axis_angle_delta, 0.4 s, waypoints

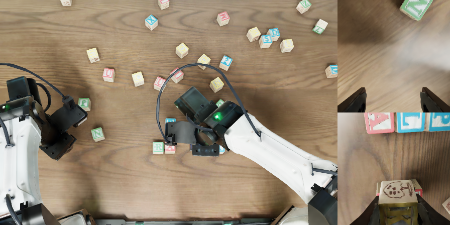R 237 -40 82, 11 7 -99, 99 -3 10, 30. L 225 314 104, 5 -6 -100, -65 -76 1, 51. Camera 35 63 900, 32 -3 -95, -1 -100 3

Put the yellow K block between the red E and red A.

right position: -0.7 0.1 -1.4; rotation: -0.32 0.72 0.62 2.6; gripper: 1.4
left position: 0.0 0.0 0.0
